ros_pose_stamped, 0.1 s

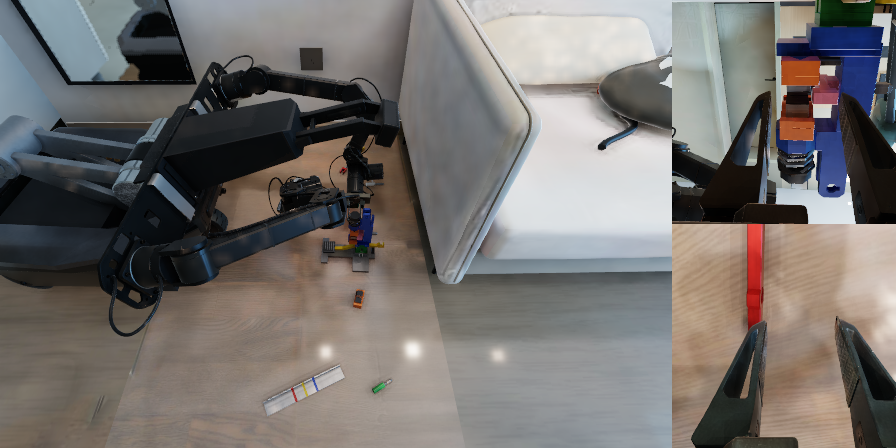R 122 53 71, 0 24 -97, 98 -21 -5, 39. L 320 41 107, 1 -96 -26, 100 1 1, 37. Camera 287 -663 980, -2 61 -79, 100 5 1
right_pose: {position: {x: 0.1215, y: 0.0529, z: 0.0715}, orientation: {x: -0.774, y: -0.621, z: -0.078, w: 0.094}}
right_gripper: {position: 0.0386}
left_pose: {position: {x: 0.3195, y: 0.0411, z: 0.1072}, orientation: {x: 0.563, y: 0.561, z: -0.423, w: 0.434}}
left_gripper: {position: 0.0368}

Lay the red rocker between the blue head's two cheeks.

right_pose: {position: {x: 0.0955, y: 0.0708, z: 0.0642}, orientation: {x: -0.789, y: -0.605, z: -0.070, w: 0.078}}
right_gripper: {position: 0.0374}
left_pose: {position: {x: 0.3197, y: 0.0411, z: 0.1073}, orientation: {x: 0.564, y: 0.561, z: -0.423, w: 0.435}}
left_gripper: {position: 0.0363}
